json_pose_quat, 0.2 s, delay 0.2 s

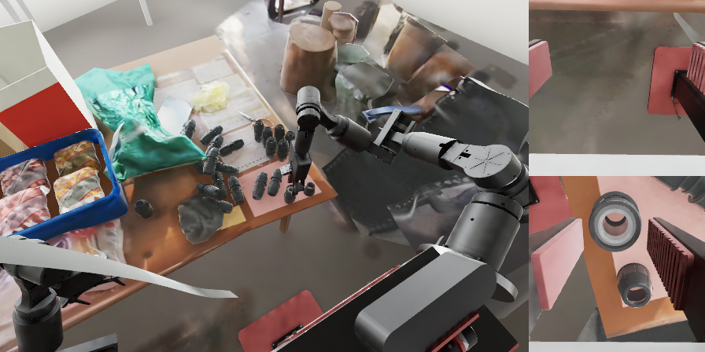R 416 -186 114, 1 1 -100, 95 -30 1, 44. L 364 469 168, -1 -1 -100, 1 -100 1, 86. Camera 27 175 1036, 44 -27 -85, -50 -87 2
{"right": {"position": [0.416, -0.186, 0.114], "rotation": [0.000, -0.808, -0.590, -0.006], "gripper": 0.044}, "left": {"position": [0.364, 0.469, 0.168], "rotation": [0.004, 1.000, 0.007, -0.007], "gripper": 0.086}}

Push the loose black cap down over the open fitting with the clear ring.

{"right": {"position": [0.415, -0.186, 0.127], "rotation": [-0.001, -0.807, -0.591, -0.005], "gripper": 0.051}, "left": {"rotation": [0.003, 1.000, 0.007, -0.007]}}
